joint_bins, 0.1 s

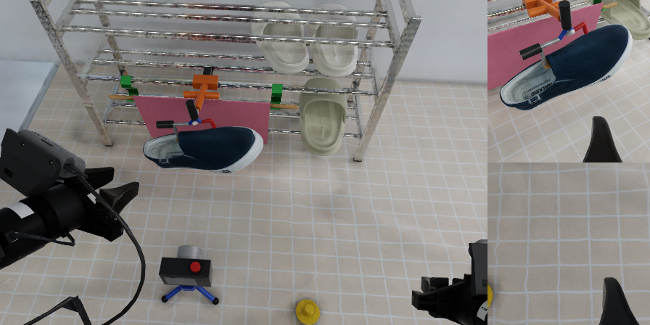R joints 10 47 -41 -6 54 11, 212 -277 191, 56 2 -83, 4 -100 0, 40. L joints 1 51 -57 -37 49 41, 273 208 324, 76 -41 -50, -47 -88 1, 40. Camera 10 11 764, 58 5 -81, 8 -100 0

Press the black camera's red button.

127 128 128 129 128 127 102 128 128 128 128 128 128 102
